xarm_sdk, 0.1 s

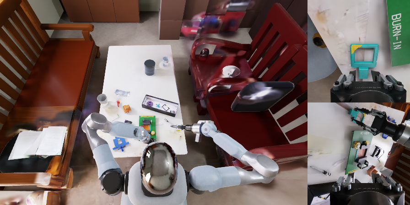R 421 -158 211, 36 71 -61, -21 69 69, 40. L 310 -35 15, -13 -48 -87, 96 -27 0, 37. Camera -90 32 1383, 53 -3 -85, -3 -100 2
right.set_servo_cartesian([421.0, -158.3, 211.1, 131.3, 23.6, 172.3])
right.set_gripper_position(330)
left.set_servo_cartesian([310.2, -34.8, 15.2, 179.9, 29.9, 74.6])
left.set_gripper_position(308)

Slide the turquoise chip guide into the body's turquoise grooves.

right.set_servo_cartesian([420.9, -158.1, 211.2, 131.4, 23.6, 172.4])
right.set_gripper_position(340)
left.set_servo_cartesian([309.0, -35.9, 11.9, 179.9, 29.9, 75.0])
left.set_gripper_position(0)
